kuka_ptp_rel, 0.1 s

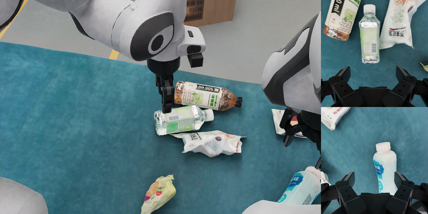R joints -17 -13 9 -162 3 143 -16, 336 -299 134, -11 1 -99, -64 -77 6, 73. L joints -5 6 -21 -139 3 144 -3, 443 35 142, 0 0 -100, -94 -34 0, 85. Camera -179 -65 829, 65 11 -76, 17 -99 0

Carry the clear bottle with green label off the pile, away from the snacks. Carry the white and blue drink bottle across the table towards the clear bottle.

R: PTP_REL {A1 0.08, A2 -1.72, A3 -1.01, A4 -1.25, A5 -0.40, A6 -1.01, A7 -2.85}
R: GRIP(84.6)
L: PTP_REL {A1 -0.01, A2 0.35, A3 -0.04, A4 0.35, A5 0.21, A6 -0.02, A7 -0.29}
